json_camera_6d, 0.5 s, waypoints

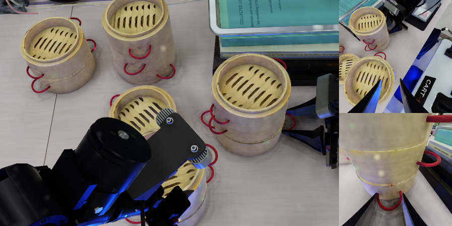R 227 18 782, -91 1 42, 22 -84 49, 41. L 11 95 561, 60 3 80, 58 67 -46, 36. Camera 725, -9 -50 -86
{"right": {"position": [0.227, 0.018, 0.782], "rotation": [-0.362, -0.539, -0.761, 0.221, -0.842, 0.492], "gripper": 0.041}, "left": {"position": [0.011, 0.095, 0.561], "rotation": [0.553, -0.740, -0.383, 0.581, 0.672, -0.460], "gripper": 0.036}}

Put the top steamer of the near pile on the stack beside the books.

{"right": {"position": [0.227, 0.018, 0.782], "rotation": [-0.360, -0.540, -0.761, 0.221, -0.842, 0.492], "gripper": 0.033}, "left": {"position": [-0.003, 0.110, 0.561], "rotation": [0.565, -0.741, -0.363, 0.583, 0.669, -0.461], "gripper": 0.037}}
